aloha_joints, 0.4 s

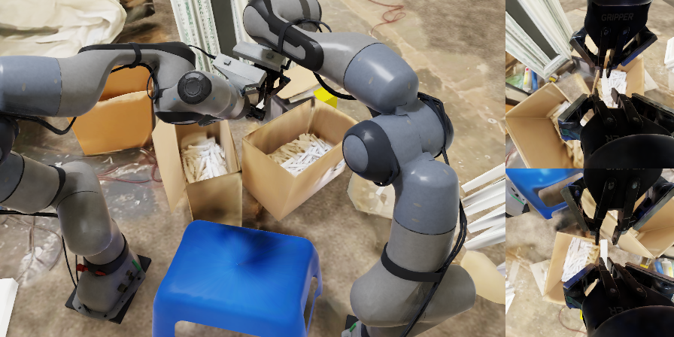R joints 26 23 19 -74 3 89 58, 455 61 378, -22 6 -97, 25 97 0, 14. L joints -49 -32 8 -150 48 151 118, 405 77 374, 67 -17 -73, -25 -97 0, 36. Camera -432 -172 1184, 61 18 -77, 28 -96 0
[-0.856, -0.551, 0.141, -2.625, 0.843, 2.628, 2.054, 0.41, 0.446, 0.396, 0.330, -1.287, 0.061, 1.546, 1.007, 0.16]

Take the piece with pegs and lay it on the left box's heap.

[-0.854, -0.507, 0.152, -2.600, 0.884, 2.656, 2.020, 0.00, 0.449, 0.393, 0.325, -1.293, 0.063, 1.549, 1.003, 0.00]
